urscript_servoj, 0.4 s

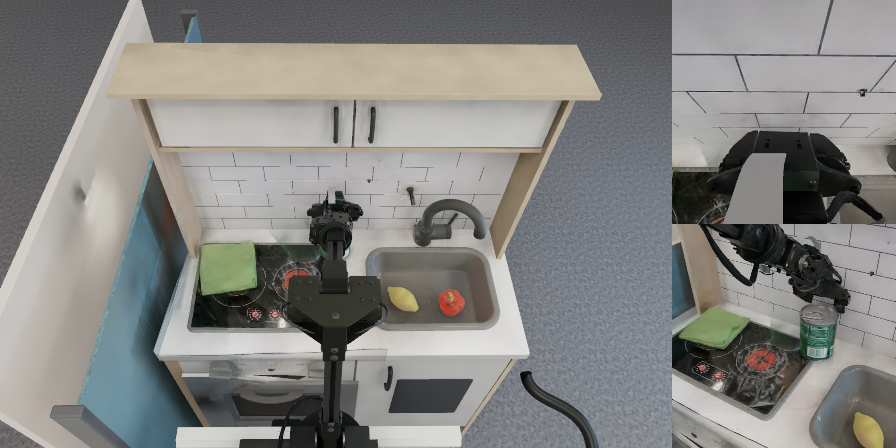R joints -2 12 23 4 10 -6, 415 -27 102, 72 -3 -69, -4 -100 1, 51. Camera -200 8 857, 61 -4 -79, -5 -100 1
servoj([-0.0395, 0.2014, 0.4074, 0.0784, 0.1675, -0.1065])
rq_move(3)

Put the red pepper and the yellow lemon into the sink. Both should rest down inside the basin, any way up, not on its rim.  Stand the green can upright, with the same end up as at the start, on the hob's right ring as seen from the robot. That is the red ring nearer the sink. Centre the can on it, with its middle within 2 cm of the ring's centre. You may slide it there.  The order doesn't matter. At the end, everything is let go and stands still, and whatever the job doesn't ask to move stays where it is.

servoj([-0.0418, 0.1744, 0.4378, 0.1003, 0.1826, -0.1281])
rq_move(0)
